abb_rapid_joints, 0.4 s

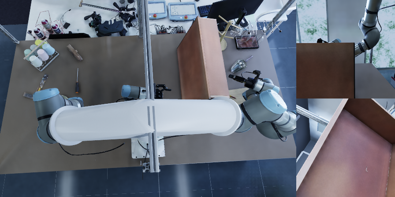R joints 75 -96 66 68 122 111, 392 -636 305, 49 86 -12, 32 -31 -90, 48. L joints -17 -135 -101 -158 -109 -7, 232 -175 394, -10 -96 -25, -99 10 0, 87. Camera -170 -5 1633, 31 -1 -95, -6 -100 0
T_ROB_R: MoveAbsJ [74.8,-96.1,66.3,68.1,122.3,110.7], vmax, fine, tool0;
T_ROB_R: g_MoveTo 47.9;
T_ROB_L: MoveAbsJ [-17.4,-135.0,-101.0,-157.8,-109.4,-6.9], vmax, fine, tool0;
T_ROB_L: g_MoveTo 86.7;

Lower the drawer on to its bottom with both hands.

T_ROB_R: MoveAbsJ [75.6,-89.6,65.3,76.0,118.0,135.6], vmax, fine, tool0;
T_ROB_R: g_MoveTo 47.7;
T_ROB_L: g_MoveTo 86.1;
